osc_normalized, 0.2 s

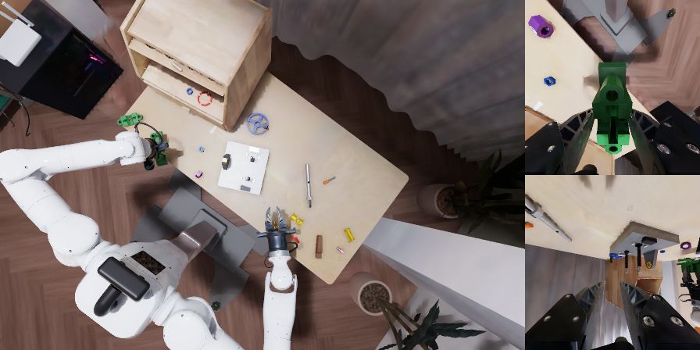R 387 -227 164, 71 60 -36, -65 76 -3, 24. L 314 314 102, 11 12 -99, -72 69 0, 44. Camera 429 -148 1280, 4 3 -100, 58 -81 0

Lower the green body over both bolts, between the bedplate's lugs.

[0.000, 0.000, 0.000, 0.000, 0.000, 0.000, 0.44, 0.000, 0.004, -0.004, 0.002, 0.004, 0.002, 1.00]
